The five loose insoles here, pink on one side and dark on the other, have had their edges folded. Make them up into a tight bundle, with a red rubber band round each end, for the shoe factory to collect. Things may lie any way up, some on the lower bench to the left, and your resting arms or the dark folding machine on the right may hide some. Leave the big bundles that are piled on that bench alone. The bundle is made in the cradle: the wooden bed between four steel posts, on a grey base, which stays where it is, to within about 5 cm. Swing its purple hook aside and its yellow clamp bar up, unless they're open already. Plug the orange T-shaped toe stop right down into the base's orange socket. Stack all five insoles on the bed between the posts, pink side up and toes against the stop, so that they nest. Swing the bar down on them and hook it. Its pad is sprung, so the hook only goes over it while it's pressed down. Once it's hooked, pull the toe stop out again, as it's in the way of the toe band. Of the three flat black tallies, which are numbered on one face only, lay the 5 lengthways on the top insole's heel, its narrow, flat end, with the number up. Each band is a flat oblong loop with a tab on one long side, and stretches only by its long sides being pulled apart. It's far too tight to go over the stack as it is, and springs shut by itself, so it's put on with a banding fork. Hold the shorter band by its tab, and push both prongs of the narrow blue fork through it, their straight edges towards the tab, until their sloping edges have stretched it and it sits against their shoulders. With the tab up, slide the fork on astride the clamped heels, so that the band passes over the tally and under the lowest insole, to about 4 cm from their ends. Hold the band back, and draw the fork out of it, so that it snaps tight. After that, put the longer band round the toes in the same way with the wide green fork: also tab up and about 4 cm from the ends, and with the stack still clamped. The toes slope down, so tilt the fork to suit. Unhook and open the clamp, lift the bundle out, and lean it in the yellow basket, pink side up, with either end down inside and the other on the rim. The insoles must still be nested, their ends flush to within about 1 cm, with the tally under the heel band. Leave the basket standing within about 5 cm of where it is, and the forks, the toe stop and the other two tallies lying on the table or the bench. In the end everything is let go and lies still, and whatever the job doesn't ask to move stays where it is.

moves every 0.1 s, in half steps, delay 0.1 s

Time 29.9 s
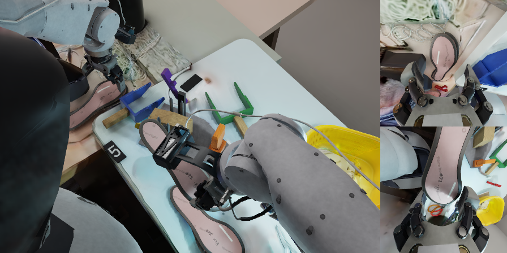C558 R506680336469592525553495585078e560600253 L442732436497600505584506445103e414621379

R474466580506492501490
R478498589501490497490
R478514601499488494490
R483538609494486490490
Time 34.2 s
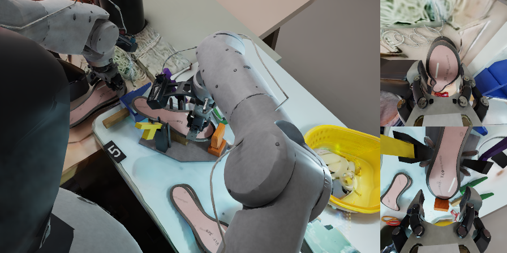C558 R503711389480598508525497597087e529621311 L443738436500600508582505442081e414623379

R514448465500508500500 L515424491497516492490
R517462445499512498500 L527412486498526485490
R520472429498514497500 L538402478496532482490
R524484403498518497516 L552394470498540478490
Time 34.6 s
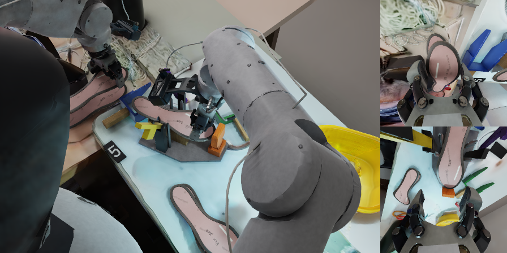C558 R506701379481598510533497594087e535609302 L448720432511599504570495429081e408610377

R524488386497522495516 L563390461500548477490e457442480
R517506372494522494511 L575396451502550480490e468448480
R509524367491522494500 L584404446503550482490
R504546366489520490500 L594422435506552487490
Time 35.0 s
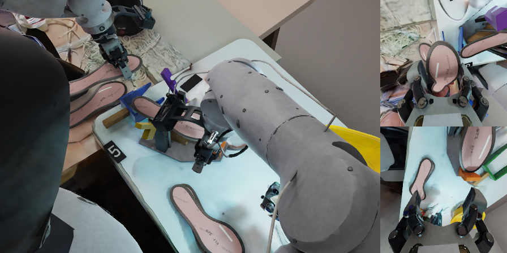C558 R509702360486598511546497588102e541599290 L460702425524597499545488411081e404600374

R504554370488518489500 L597434433510550494490
R512558382487516487500e514494477 L602452422513550502490
R521556393488514484500e511502488 L604466421513550506490
R526550413488510484500 L601488416513550513490
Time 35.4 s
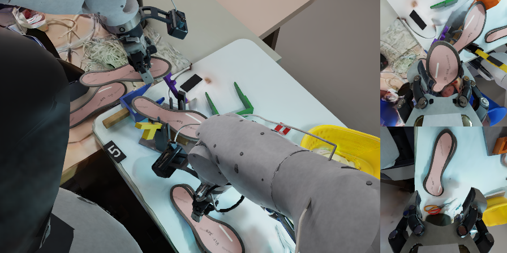C558 R512712337496600506558498582102e543596283 L479691411525597496511493401081e410594368

R528542428489506486500 L594502416517548520490
R527532453491504489500 L579520423515542521490
R519526462492504491500 L566532431511536521490e580524477
R511514479495502496500 L541546456508524516490e559534489
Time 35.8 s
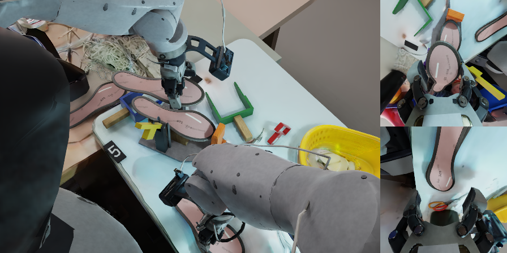C558 R518720325506600499562497578102e543596284 L497694394510600501477503403081e428594362

R502506487 L532554468505516508490
R501502494 L513548487503506505490
R500502496 L506540494
R500502496 L499520503
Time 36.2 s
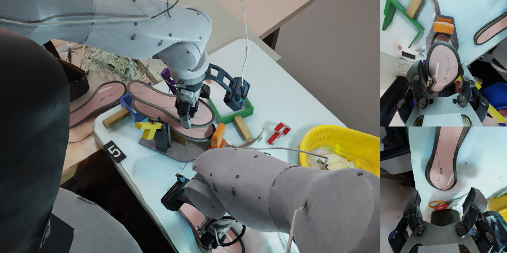C558 R518720324507600498562497579102e543596284 L502702389506600502470504405081e436599361

R500500496 L497508502
R500500496
hold
R500502496
R500502496
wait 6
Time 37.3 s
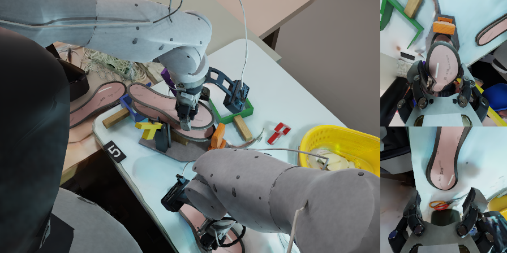C558 R518721323506600498562498579102e543596284 L502704390505600503471504405081e436601362

L503506501
L506510501499500498490
L506516499
L505516497497500499490
L505516497
L503516498
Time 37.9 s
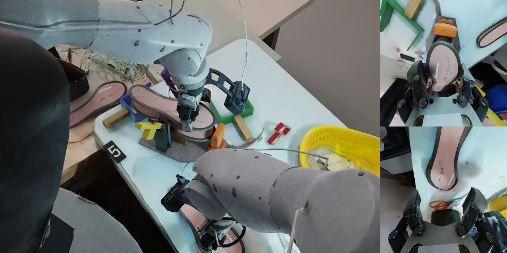C558 R518721323506600498562498579102e544596284 L503706390507600502471504404081e437603362

L502518496
L502518499
L502518499497498499490
L502514499
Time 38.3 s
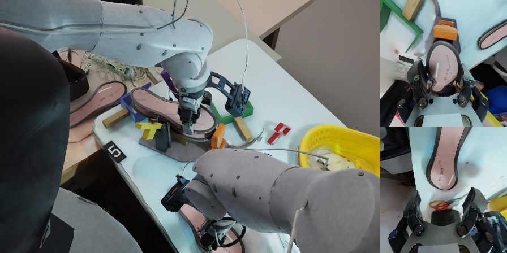C558 R518721323506600498562498579102e544596284 L503709390507600501471503404081e438604363

L501514497
L501514497
L501518497
L500520500
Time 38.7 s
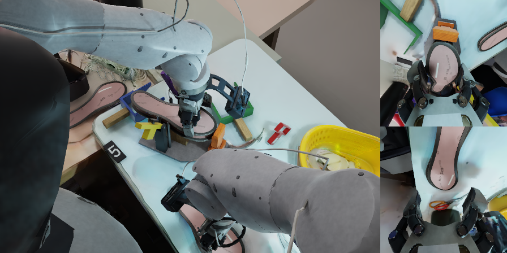C558 R518721323506600498562498579102e544596284 L503711390507600500472502404081e438606363

L500516500
L502516499
L502516499
L502514499
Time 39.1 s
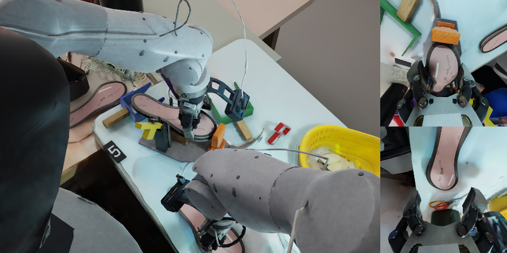C558 R518721323506600498562498579102e544596284 L503714390507600500472502404081e439607363

L500508500
L500504500
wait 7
R502512499502502499500
R503526501
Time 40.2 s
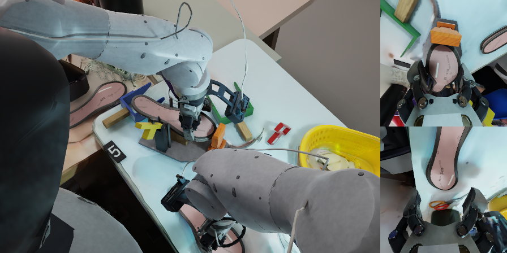C558 R518721323507600498562497578102e544597285 L503715390507600500472502404081e439608364

R502542496502502499500 L500500500500502500514
R503550498 L500500500500502500510
R503546498 L500500500500500500508
R500536500500502500500
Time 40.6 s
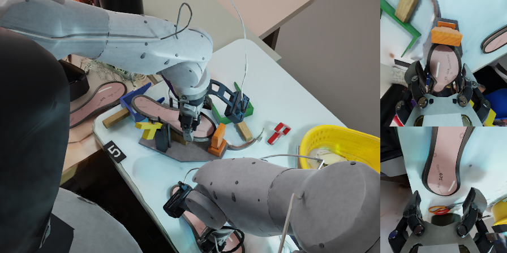C558 R519729323507600499563496578102e544601289 L503715390507600501471503404090e439608364

R499520503 L501488497
R499506503 L501474497
R500500504502500499460 L496452500
R500500504502500499460 L492440503499498498500
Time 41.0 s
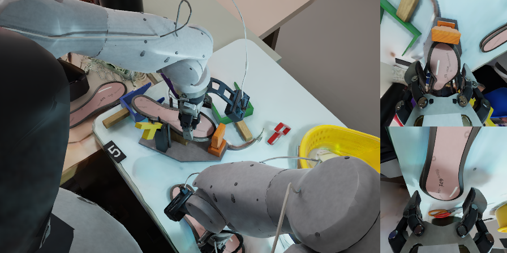C558 R519732323507600499564496577091e544604291 L503711390506600501471502404090e438606363

R499500503502498499460 L484436512499494498500
R499500503500498500460 L476440518499492498500
R499500503500500500460 L459450533498486497500
R499500503500500500460 L446456543497482495500
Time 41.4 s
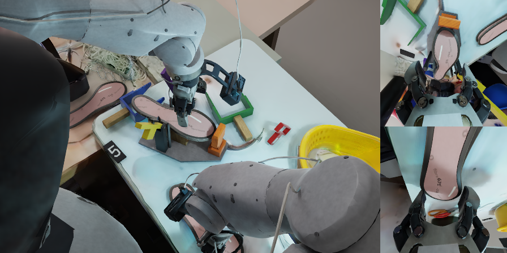C558 R519732323508600499563496577080e544603291 L499701393507600501475502403090e433600363

R499486503 L425464558497476495513
R499470503 L415468564494472494513
R495450508506498501490 L406484572494466494509
R492438510508498505490 L401496576495462496500
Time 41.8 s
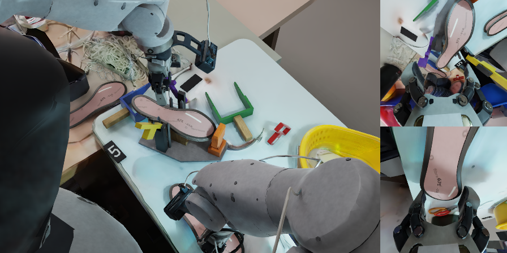C558 R519728323507600500563495577080e544600287 L482695407512599499496500400102e419596367

R484428512512496509490 L402518573494458499500
R480426517516494511490 L402534570496458500500e444528530
R470414523526490519490 L408558564497456502500e453540531
R462404533534488524490 L412572559497452502500
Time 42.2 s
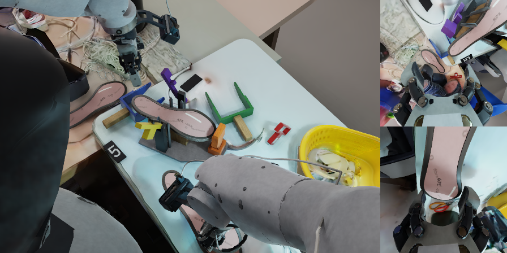C558 R515713325498599510560493580080e547594274 L463701422512599501525498403103e409600372

R456392546540486527490 L423582550498450504500
R453386557547482530490 L425590549500448507500
R462396571545482526490e539524426 L437592539501450509500
R469412578537482522490e530528465 L446590534503452508500
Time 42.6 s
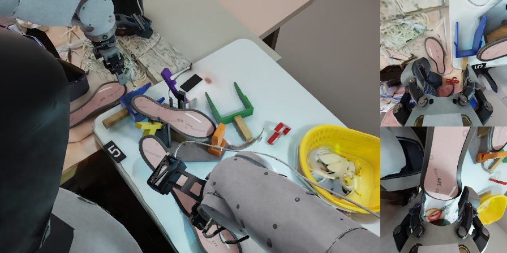C558 R507695334479592534554482582080e553593258 L450715431507600505554500416103e406608377

R479440595524484509490 L463578523501458506500
R490462605513486499490 L473570514501466506500
R493490617495486484490 L487552506503476505500
R495508628480488475490 L494540501502482503500
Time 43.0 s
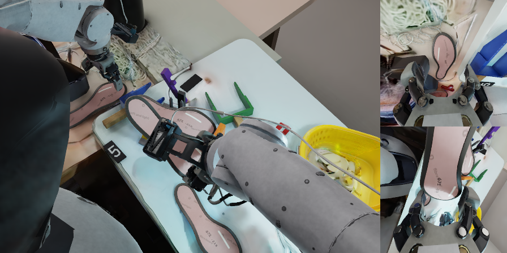C558 R503685352471586542545473585079e552595264 L442730436500600508575505434103e408618380

R491524633468490468490 L500520500500492500500
R489532634463492464490 L502508499
R488540621464492466490 L504500500
R488544609469494470490 L503498498
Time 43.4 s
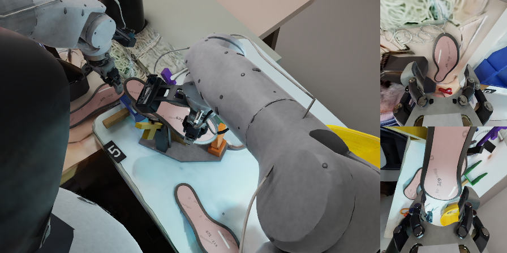C558 R503691375490598518533486593079e532598295 L441734436498600509579507439103e409621380

R493552580477498479490 L503500498
R494556558486500485490e453612569 L505500497
R499550529493500493490e493582538 L504498500
R489542512 L503498498
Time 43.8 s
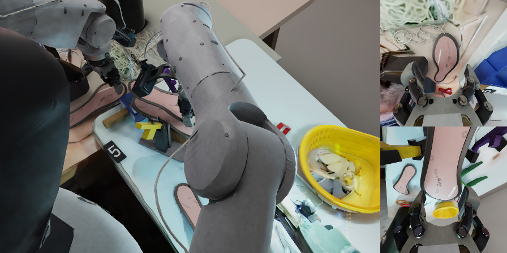C558 R503700389506600502530496595079e516616314 L441734436499600509579507439103e409621380

R489520502 L503500498
R497504502 L503500498
L504498500
L503498498
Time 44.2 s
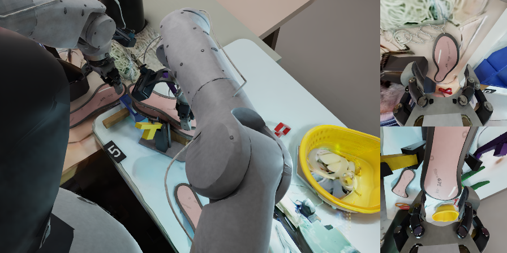C558 R502705390505600502530497595079e517621315 L441734436499600509579507439103e409621380

L503500498
L503500498
L504498500
L503498498
L503500498
L505500497
L503498498
L503500498
L503500498
L503498498
L503498498
L503500498
L503498498
L504498500
L504498500
L503498498
L503500498
L503500498
L503498498
L503500498
L503500498
L503498498
L503500498
L503500498
L504498500
L503498498
R504510500498500501490 L505510497499502498495
R509518499496500500490 L508522497499504498495
R511530498 L508534497
R506536499496500500490 L508540495497504499500
R500538496 L507536496
